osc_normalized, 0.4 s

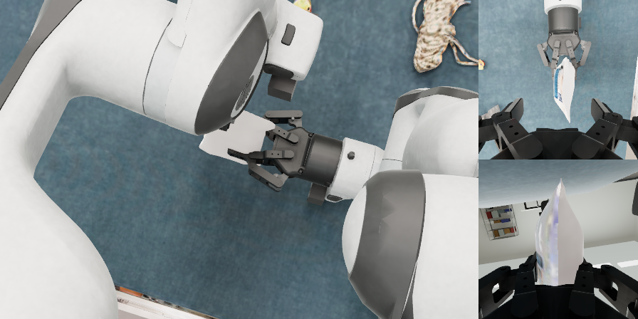R 373 39 131, -3 100 1, -99 -4 14, 37. L 387 46 310, 2 -3 -100, -100 1 -2, 85. Camera 125 -43 1022, 23 8 -97, 32 -95 0

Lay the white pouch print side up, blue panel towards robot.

[0.010, -0.047, 0.007, -0.058, -0.231, 0.061, 1.00, -0.023, 0.235, 0.165, -0.007, 0.001, 0.003, -1.00]
